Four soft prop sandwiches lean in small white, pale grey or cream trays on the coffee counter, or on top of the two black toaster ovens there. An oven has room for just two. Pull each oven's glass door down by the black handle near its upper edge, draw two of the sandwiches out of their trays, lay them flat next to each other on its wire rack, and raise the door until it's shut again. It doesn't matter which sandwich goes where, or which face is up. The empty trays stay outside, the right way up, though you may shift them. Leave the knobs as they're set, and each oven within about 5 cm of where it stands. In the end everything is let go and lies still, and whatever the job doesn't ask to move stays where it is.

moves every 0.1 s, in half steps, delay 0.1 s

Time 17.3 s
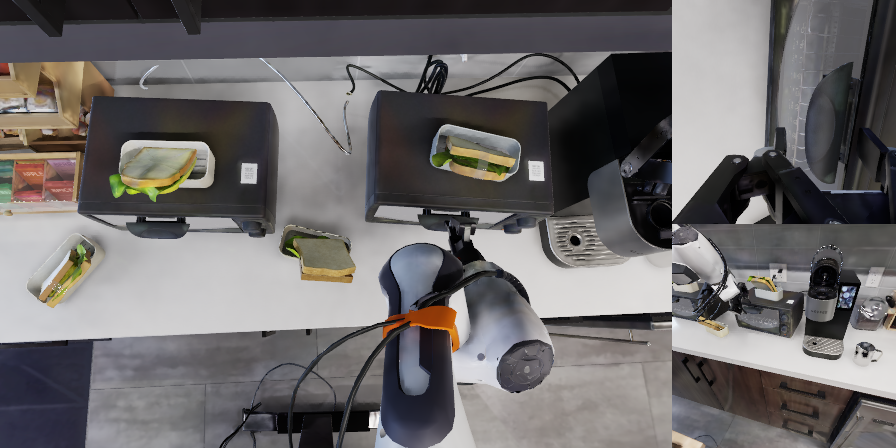C578 R557690286502583556500444583057e507575170

R514500517503510503500
R513496512504508501500
R511494512502506501500
R512494510
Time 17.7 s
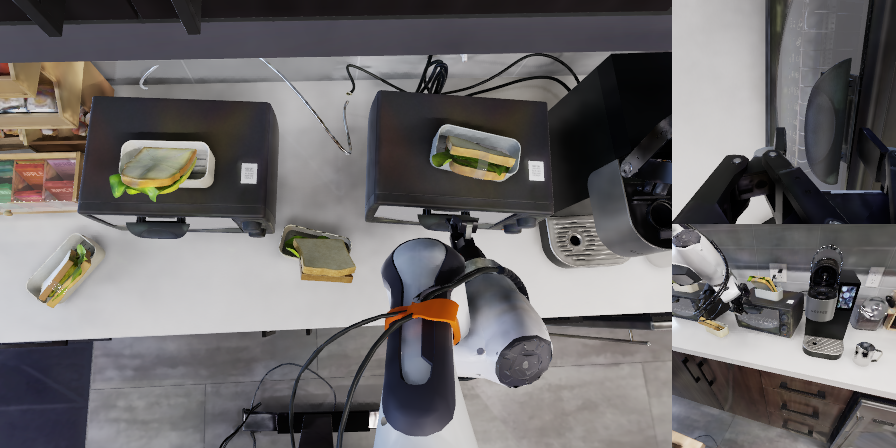C578 R557691287503583556504444582057e507576172

R512494510
R510496507
R509498505
R506500502
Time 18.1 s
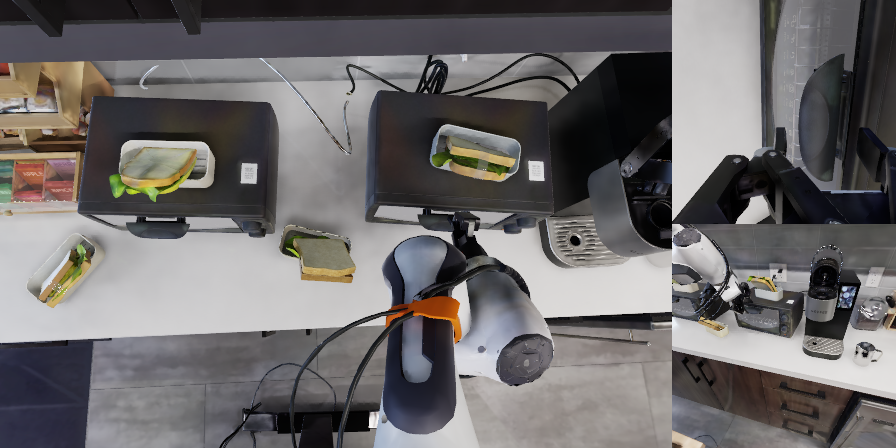C578 R558690288503582557505443582057e507576172

hold
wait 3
R498510512
R497518524500496500500
R499532531
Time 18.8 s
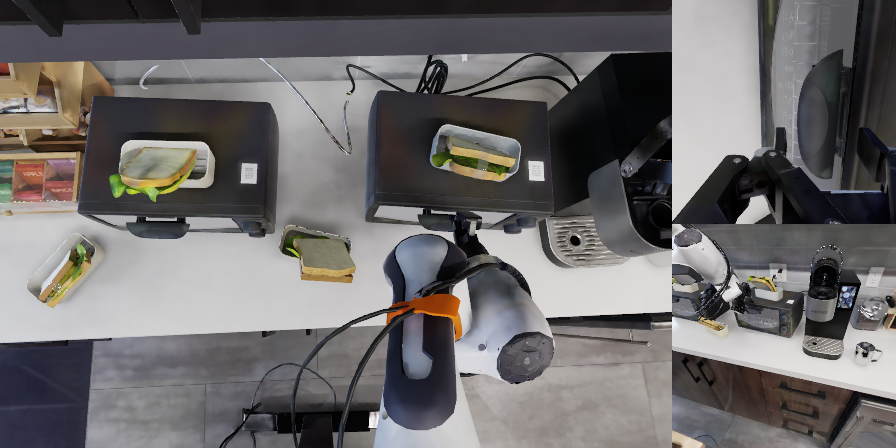C578 R559691289504582557505443582057e507577174

R498542535
R495542530
R496536526
R497528518502494501500
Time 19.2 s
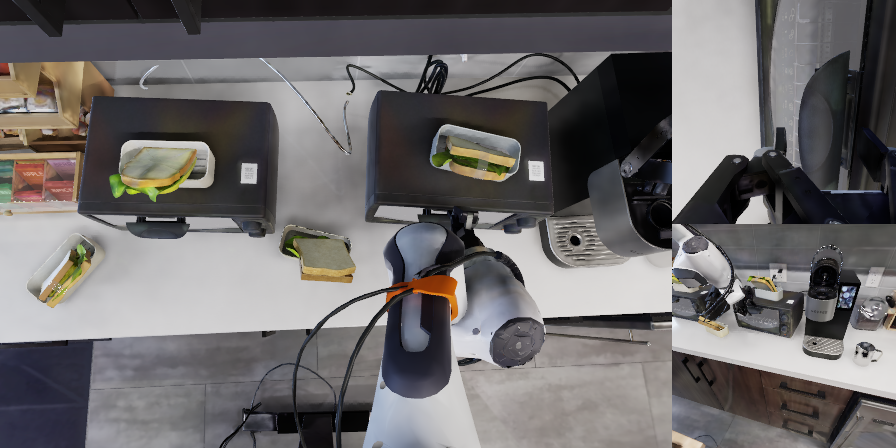C578 R559695292504583556506444582057e506579178

R496520513502494501500
R495518509504494499500
R493516508504494499500
R493514496504494499500
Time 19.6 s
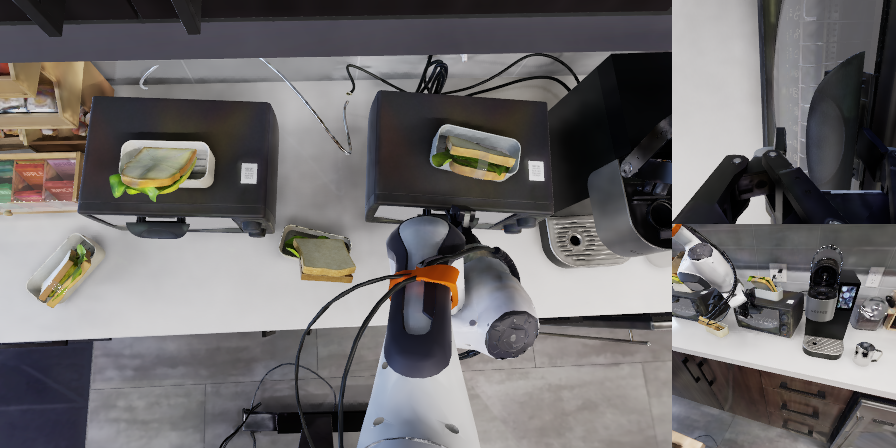C578 R560700294504583556507444582057e507582182

R492512487503494499500
R491516468503494499500
R490518451503494499500
R488524429503494499500
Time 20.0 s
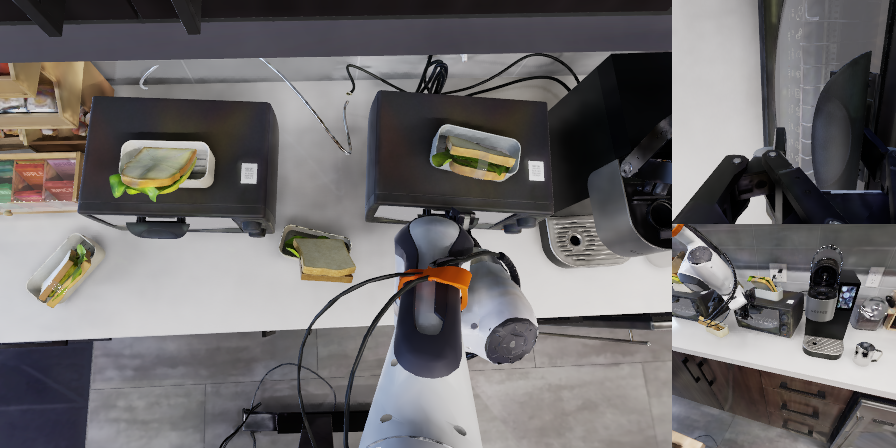C578 R560700293504581558507442581057e507582182

R486528410503494497495
R485538395503494499500
R486546385
R484552390499494497500
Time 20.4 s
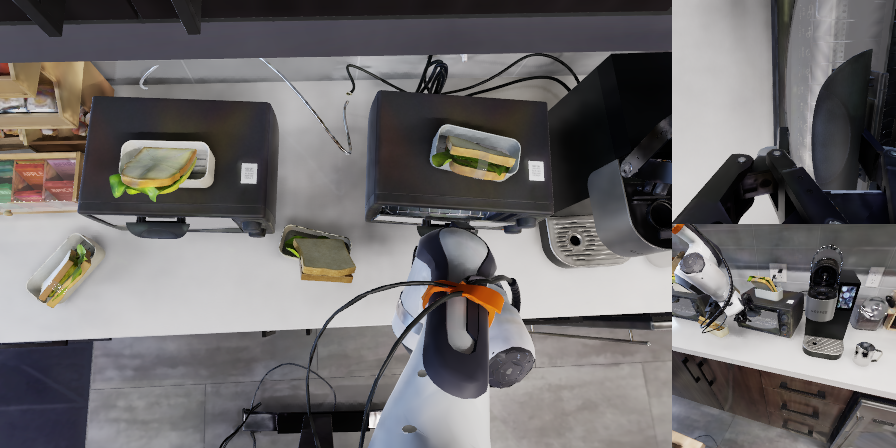C578 R560702286504579561506438579052e508580180

R482550404501494498500
R483522421498494499493
R482494436498492499493
R482464450500492500480
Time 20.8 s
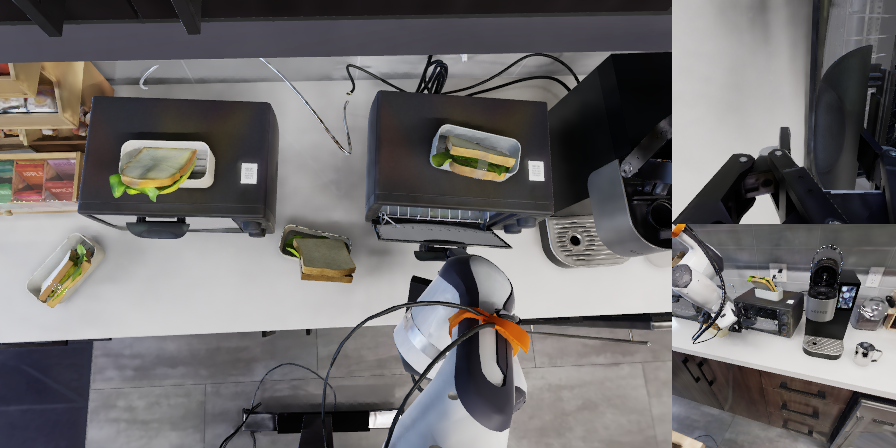C578 R560707276506579561507439579048e509578176

R481442459502492501485
R483428482501494503476
R482424503501496503486
R483426528501498503479
